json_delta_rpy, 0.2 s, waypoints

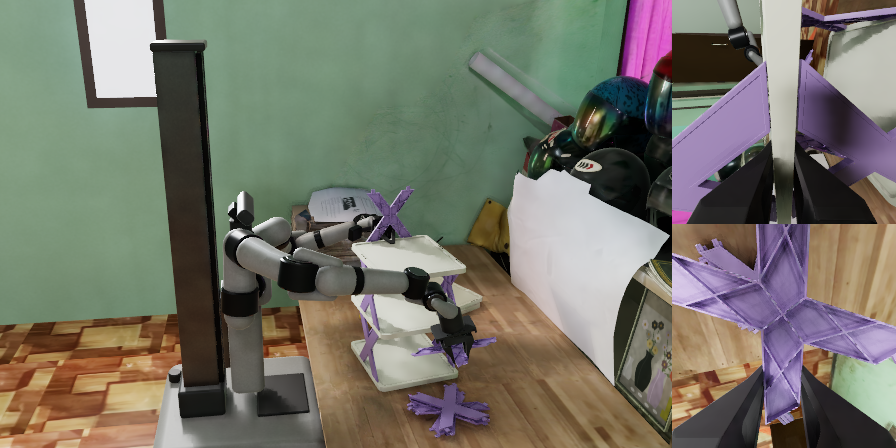R 558 -315 219, 27 1 -96, 96 -5 27, 31. L 481 141 345, 17 -97 -17, -2 17 -99, 15. Base. Camera 65 -1648 1079, 13 93 -34, 99 -14 0

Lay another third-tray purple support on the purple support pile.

{"right": {"position": {"x": -5.5, "y": 3.5, "z": -47.7}, "rotation": {"roll": 5.3, "pitch": 7.8, "yaw": -8.4}, "grip": 0.00}, "left": {"position": {"x": -0.1, "y": -0.1, "z": 0.3}, "grip": 0.00}}
